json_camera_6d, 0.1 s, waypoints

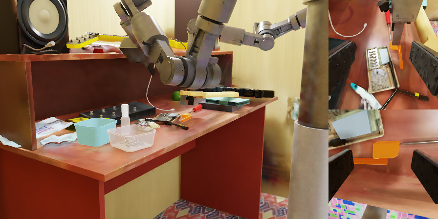R 95 -32 1332, -10 99 4, 50 2 87, 66. L -12 -141 1196, 37 47 80, 88 9 -46, 63. Camera 285, 0 -98 -19
{"right": {"position": [0.095, -0.032, 1.332], "rotation": [-0.860, -0.104, 0.500, 0.501, 0.015, 0.865], "gripper": 0.066}, "left": {"position": [-0.012, -0.141, 1.196], "rotation": [0.289, -0.880, 0.378, 0.883, 0.092, -0.460], "gripper": 0.063}}

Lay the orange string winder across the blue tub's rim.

{"right": {"position": [0.098, -0.023, 1.331], "rotation": [-0.836, -0.110, 0.538, 0.542, -0.007, 0.841], "gripper": 0.066}, "left": {"position": [-0.009, -0.139, 1.198], "rotation": [0.282, -0.880, 0.383, 0.883, 0.082, -0.461], "gripper": 0.064}}
